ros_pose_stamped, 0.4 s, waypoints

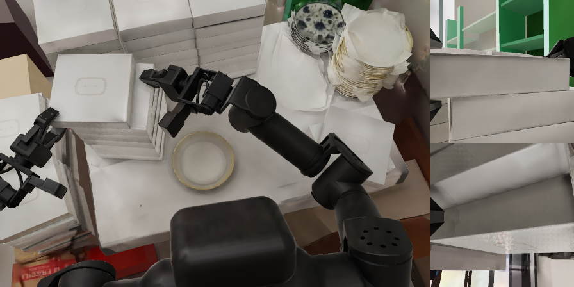R 542 135 293, 53 78 -34, 19 28 94, 0. L 454 362 285, 81 -59 0, 1 0 -100, 54. Camera 21 22 1103, 36 -4 -93, -12 -99 0
right_pose: {position: {x: 0.5423, y: 0.1352, z: 0.2932}, orientation: {x: 0.238, y: 0.783, z: 0.549, w: 0.171}}
right_gripper: {position: 0.0000}
left_pose: {position: {x: 0.4545, y: 0.3621, z: 0.2849}, orientation: {x: -0.320, y: 0.629, z: -0.631, w: 0.323}}
left_gripper: {position: 0.0542}

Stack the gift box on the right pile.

right_pose: {position: {x: 0.5408, y: 0.1196, z: 0.2937}, orientation: {x: 0.241, y: 0.782, z: 0.549, w: 0.171}}
right_gripper: {position: 0.0002}
left_pose: {position: {x: 0.4556, y: 0.3604, z: 0.2853}, orientation: {x: -0.321, y: 0.630, z: -0.629, w: 0.323}}
left_gripper: {position: 0.0215}
